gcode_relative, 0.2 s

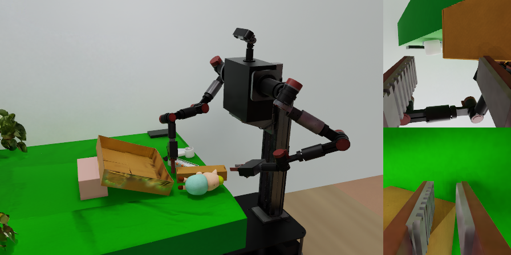R 459 50 34, 11 41 -91, -17 -89 -42, 14. L 155 186 65, 47 -82 -32, 87 49 1, 41. Camera 946 1677 905, -32 -88 -34, -94 34 0

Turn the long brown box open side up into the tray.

T1 G91 G1 X2.0 Y13.2 Z5.8 A0.3 B3.7 C0.1 S28.2
T2 G91 G1 X6.8 Y-3.5 Z-23.9 A-2.4 B-0.9 C0.4 S39.0
